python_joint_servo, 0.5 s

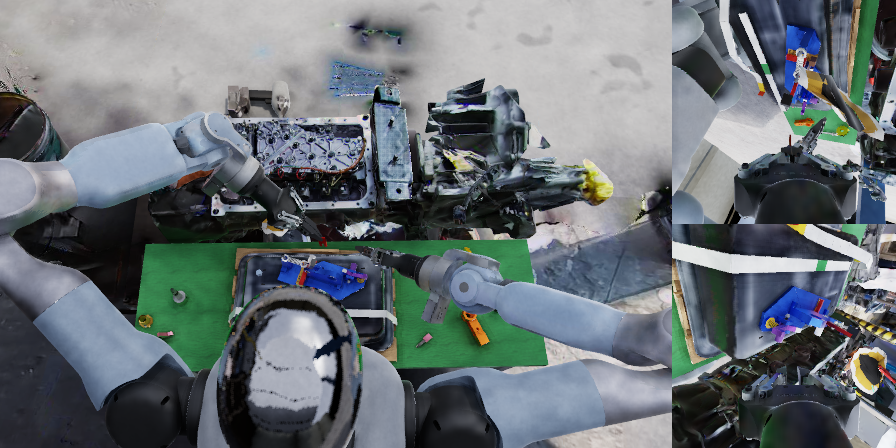R joints -110 -19 44 132 -49 -1 2, 362 -86 651, 43 70 -57, -18 68 71, 17. L joints 118 48 -73 -101 93 -8 -61, 341 4 761, -37 -74 -56, 92 -22 -32, 2. Camera -28 -38 1726, 38 1 -92, 6 -100 1
right.servo_j([-1.917, -0.328, 0.768, 2.297, -0.858, -0.023, 0.042])
right.gripper.move(0.017)
left.servo_j([2.058, 0.831, -1.282, -1.760, 1.619, -0.133, -1.062])
left.gripper.move(0.002)

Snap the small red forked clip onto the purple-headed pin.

right.gripper.move(0.018)
left.servo_j([1.967, 1.007, -1.320, -1.983, 1.671, -0.279, -0.678])
left.gripper.move(0.000)
